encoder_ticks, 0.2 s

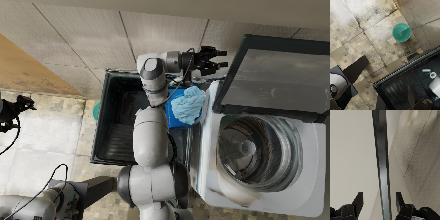R joints 19 25 -11 -93 -94 82 -80, 673 -455 1012, 7 -98 21, 96 1 -27, 54. L joints -2 -33 2 -126 1 93 -58, 370 303 946, 0 -1 -100, 85 -53 1, 88. Camera 282 -260 1749, 22 2 -98, 11 -99 0
2269,2335,1921,988,976,2981,1139,54,2031,1669,2074,614,2060,3102,1385,88

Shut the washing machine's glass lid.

2274,2364,1917,1016,956,2970,1123,55,2031,1669,2074,614,2060,3102,1385,88
